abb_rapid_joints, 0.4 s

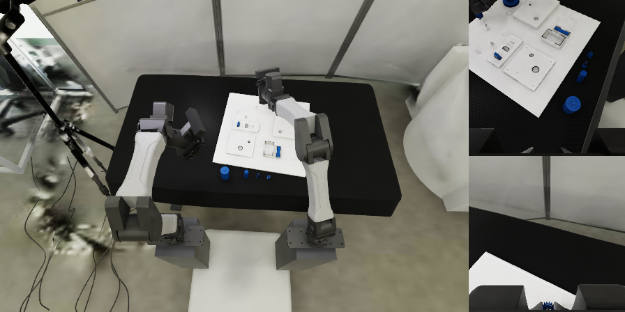R joints 16 136 104 0 0 0, 609 -77 58, 82 23 -53, 28 -96 0, 12. L joints 0 75 65 -61 37 59, 259 178 168, 27 -61 -74, -91 -41 0, 30. Camera -175 28 955, 47 2 -88, 2 -100 -1
T_ROB_R: MoveAbsJ [15.8,135.8,104.0,0.0,0.0,-0.1], vmax, fine, tool0;
T_ROB_R: g_MoveTo 11.7;
T_ROB_L: MoveAbsJ [0.3,74.7,65.5,-61.1,37.5,59.3], vmax, fine, tool0;
T_ROB_L: g_MoveTo 30.2;

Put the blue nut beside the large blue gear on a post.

T_ROB_R: MoveAbsJ [16.0,135.9,103.6,0.1,0.3,0.2], vmax, fine, tool0;
T_ROB_R: g_MoveTo 0.0;
T_ROB_L: g_MoveTo 29.8;
